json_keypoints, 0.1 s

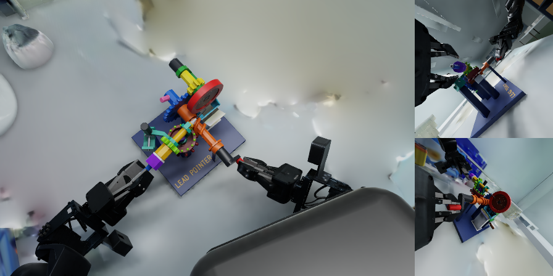R 256 -90 122, 72 61 -34, 25 -68 -69, 16. L 319 133 187, 38 -93 2, 70 27 -66, 42. Camera 164 42 907, 23 -9 -97, -36 -93 0
{"right": {"points": [169.6, -162.8, 162.6, 251.5, -77.9, 134.6, 260.5, -102.1, 110.0]}, "left": {"points": [273.3, 244.1, 184.6, 340.3, 141.5, 166.1, 297.2, 124.5, 206.9]}}

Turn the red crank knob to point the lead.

{"right": {"points": [169.8, -162.9, 162.8, 253.6, -83.1, 129.4, 258.6, -96.7, 115.6]}, "left": {"points": [270.3, 251.5, 184.3, 337.7, 149.2, 165.1, 294.4, 131.9, 206.4]}}
